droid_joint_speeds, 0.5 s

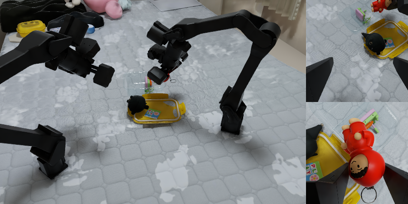R joints -10 79 56 -47 12 3, 245 -133 119, 40 8 -91, 57 -80 18, 41. L joints 6 48 53 -52 -1 0, 164 126 216, 45 -50 -74, -75 -67 -1, 86. Camera -574 164 680, 75 -23 -62, -29 -96 0

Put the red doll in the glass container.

[-0.06, 0.95, 1.10, -0.89, 0.08, 1.63, 0.58, 0.00, 0.00, 0.00, 0.00, 0.00, 0.00, 0.00]
